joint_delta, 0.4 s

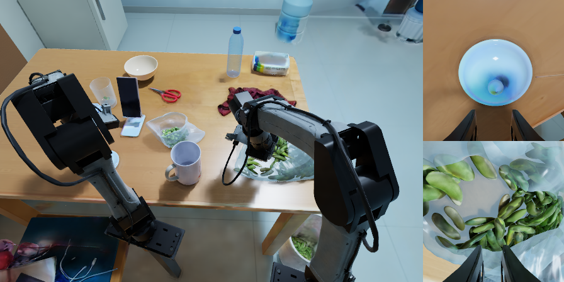R joints 42 110 82 -58 26 -39, 325 -40 89, 34 -29 -89, 91 -12 39, 18. L joints 57 97 70 -63 0 83, 163 476 90, 0 0 -100, -45 -89 0, 31. Camera -124 -6 698, 57 19 -80, 32 -95 0

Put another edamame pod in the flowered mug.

R479491479547515471499 L500500500500500500501
